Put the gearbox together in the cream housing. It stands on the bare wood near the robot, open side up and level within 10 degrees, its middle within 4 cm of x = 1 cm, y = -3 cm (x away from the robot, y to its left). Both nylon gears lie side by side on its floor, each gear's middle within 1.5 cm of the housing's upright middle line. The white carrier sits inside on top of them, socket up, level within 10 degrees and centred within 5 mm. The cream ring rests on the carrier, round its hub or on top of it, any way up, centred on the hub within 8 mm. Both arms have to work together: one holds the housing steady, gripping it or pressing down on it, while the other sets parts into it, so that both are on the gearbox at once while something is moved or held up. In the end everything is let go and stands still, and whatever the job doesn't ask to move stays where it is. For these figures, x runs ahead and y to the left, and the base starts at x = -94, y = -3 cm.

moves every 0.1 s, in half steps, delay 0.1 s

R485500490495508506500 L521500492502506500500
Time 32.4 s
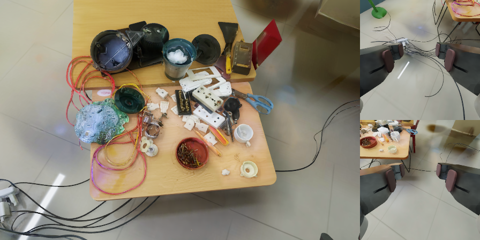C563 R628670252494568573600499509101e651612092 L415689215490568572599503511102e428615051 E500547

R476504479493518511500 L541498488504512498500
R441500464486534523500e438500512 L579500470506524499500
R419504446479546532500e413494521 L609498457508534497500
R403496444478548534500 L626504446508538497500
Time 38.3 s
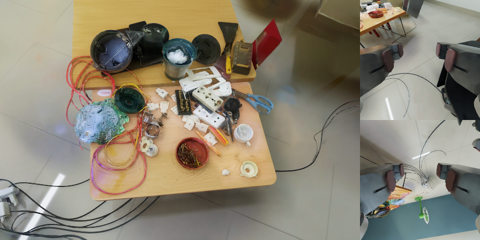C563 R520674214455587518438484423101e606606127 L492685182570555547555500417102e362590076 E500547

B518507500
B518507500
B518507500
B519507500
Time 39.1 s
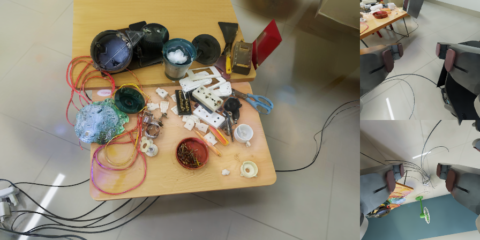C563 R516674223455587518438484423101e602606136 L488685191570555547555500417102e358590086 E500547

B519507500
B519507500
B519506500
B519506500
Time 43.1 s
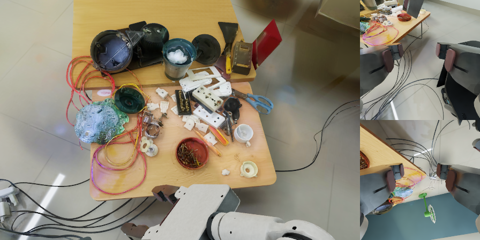C563 R496674270455587518438484423101e582606182 L469685238570555547555500417102e339590132 E500547

B519507500
B519506500
B519506500
B518506500
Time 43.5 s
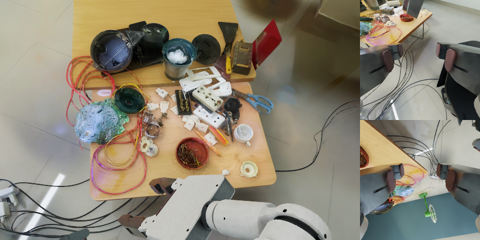C563 R494674274455587518438484423101e580606187 L467685242570555547555500417102e337590137 E500547

B518507500
B518507500
B519507500
B519507500
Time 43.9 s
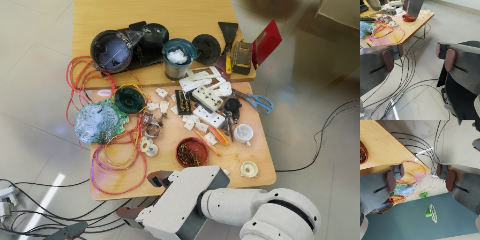C563 R492674279455587518438484423101e578606192 L465685247570555547555500417102e335590141 E500547

B519507500
B519507500
B519507500
B519507500
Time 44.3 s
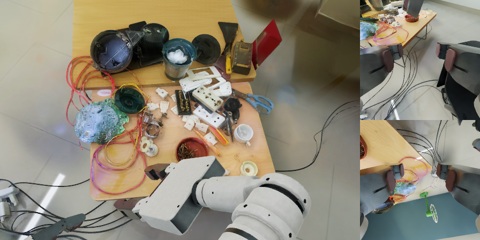C563 R490674283455587518438484423101e576606196 L463685252570555547555500417102e333590146 E500547

B519507500
B519507500
B519506500
B519506500
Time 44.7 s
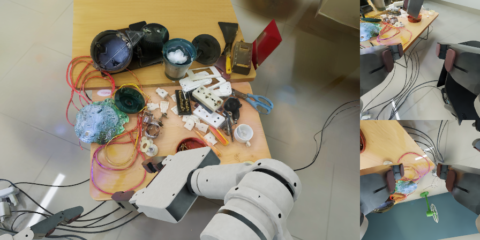C563 R488674288455587518438484423101e574606201 L461685256570555547555500417102e331590151 E500547

B519506500
B519507500
B519507500
B519507500
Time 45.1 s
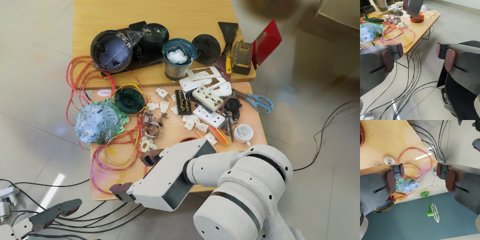C563 R486674293455587518438484423101e572606206 L459685261570555547555500417102e329590156 E500547

B519507500
B519507500
B519507500
B519507500
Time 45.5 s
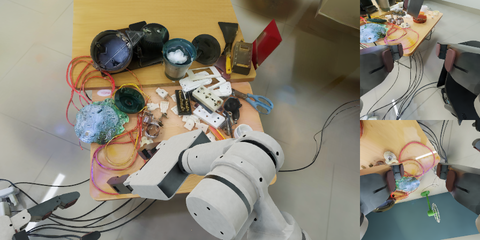C563 R484674297455587518438484423101e570606210 L457685266570555547555500417102e327590160 E500547

B519507500
B519507500
B519507500
B519506500
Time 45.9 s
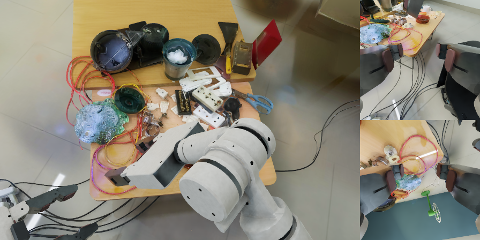C563 R482674302455587518438484423101e568606215 L455685270570555547555500417102e325590165 E500547

B519506500
B518506500
B518507500
B518507500
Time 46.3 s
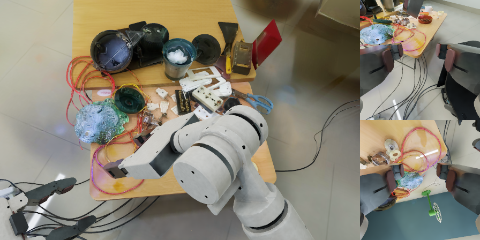C563 R480674307455587518438484423101e567606220 L453685275570555547555500417102e323590170 E500547

B519507500
B519507500
B519507500
B519507500
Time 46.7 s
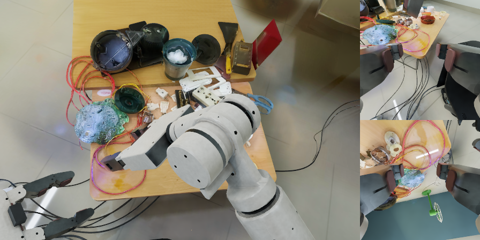C563 R478674311455587518438484423101e565606224 L451685280570555547555500417102e321590174 E500547

B519507500
B519507500
B519507500
B519507500
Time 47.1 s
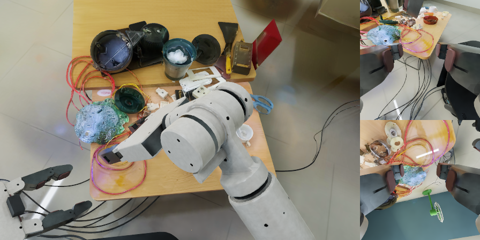C563 R476674316455587518438484423101e563606229 L449685284570555547555500417102e319590179 E500547

B519506500
B519506500
B519506500
B514505500
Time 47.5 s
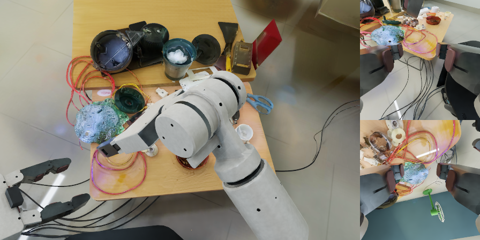C563 R474674321455587518438484423101e561606233 L447685289570555547555500417102e317590183 E500547

B509504500
B505503500
hold
hold
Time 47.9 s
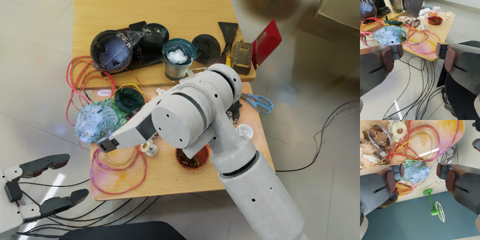C563 R473674323455587518438484423101e560606235 L446685291570555547555500417102e317590185 E500547

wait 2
B497499500
B492497500
B488495500
B485493500
B483492500
B483492500
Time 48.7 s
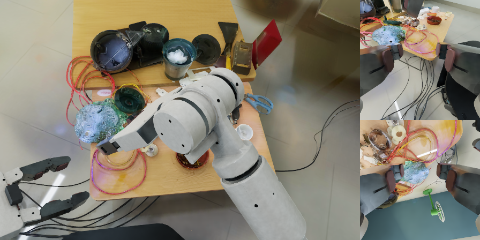C563 R475674320455587518438484423101e561606233 L447685288570555547555500417102e318590183 E500547

B483491500
B483491500
B487493500
B491495500
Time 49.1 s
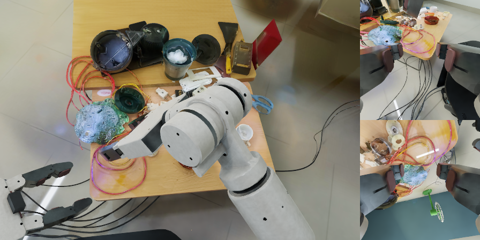C563 R477674316455587518438484423101e563606229 L450685284570555547555500417102e320590179 E500547

B495497500
hold
hold
hold
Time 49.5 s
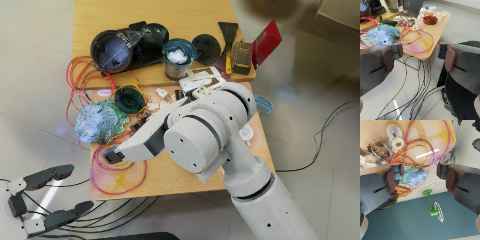C563 R478674315455587518438484423101e565606228 L450685283570555547555500417102e321590178 E500547

hold
R500508502
R498516504
R498528504e532502517
R500536504e544502523
R516538500
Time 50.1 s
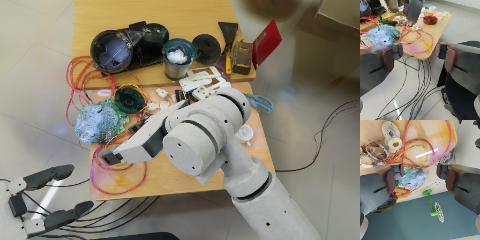C563 R477679315454587517438483423101e568607229 L450685283570555547555500417102e321590178 E500547

R517530494
R515522488e538506502
R518518484e546506505
R519516490
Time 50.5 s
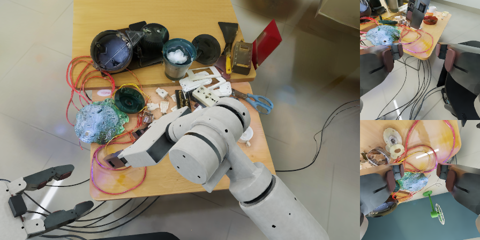C563 R480684314455587518438483423101e575608229 L450685283570555547555500417102e321590178 E500547

R511512493
R505506494
R502502496e523496514
Re520496516
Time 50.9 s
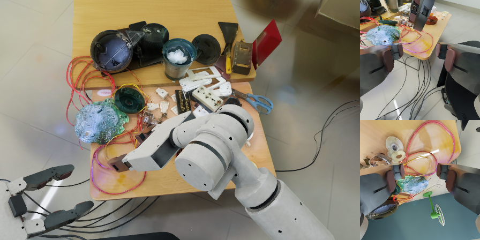C563 R481686311455587517438483423101e578609229 L450685283570555547555500417102e321590178 E500547

R506502503
hold
hold
hold
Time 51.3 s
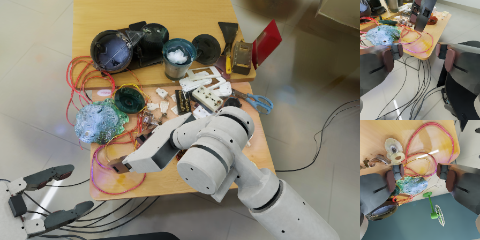C563 R481686312455588517438483423101e580608230 L450685283570555547555500417102e321590178 E500547

hold
R502504502
R502508502
R503512506
R505516507e517496514
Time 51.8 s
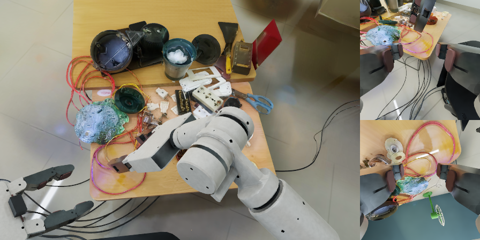C563 R482687312455587517438483423101e581608230 L450685283570555547555500417102e321590178 E500547

R508518503e521496514
R510516503
R506514499
R504512496
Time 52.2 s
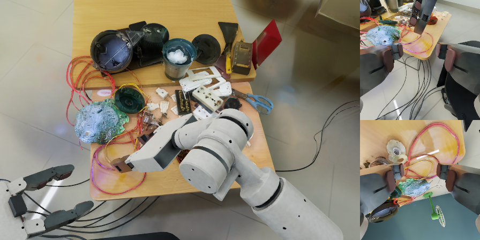C563 R483690314455587518438483423101e584608231 L450685283570555547555500417102e321590178 E500547

R509508495
R509506493
R511506491
R511504489e518500498
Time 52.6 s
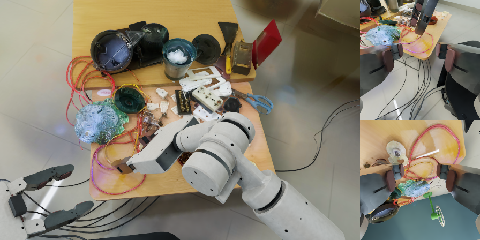C563 R484691312454587518439483423101e586609229 L450685283570555547555500417102e321590178 E500547

R516502484e521502494
R520502484
R520502480
R520502480
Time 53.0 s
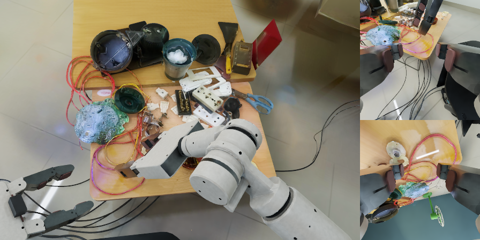C563 R487691309454587518439483423101e589610227 L450685283570555547555500417102e321590177 E500547

R520502478
R522502478
R522502480
R520502482
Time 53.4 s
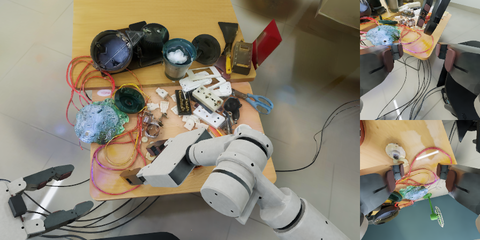C563 R491692304454587517439483423101e593611223 L450685283570555547555500417102e321590177 E500547

R520502482
R520502480
R516498484
R511496487
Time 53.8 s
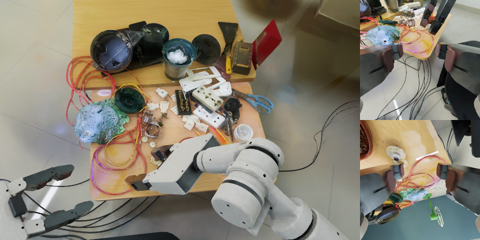C563 R495692301454587517438483423101e596611220 L450685283570555547555500417102e321590177 E500547

R504484498500498498500
R500474504
R500476520495500485500e450490551
R505482533489502473500e418476588
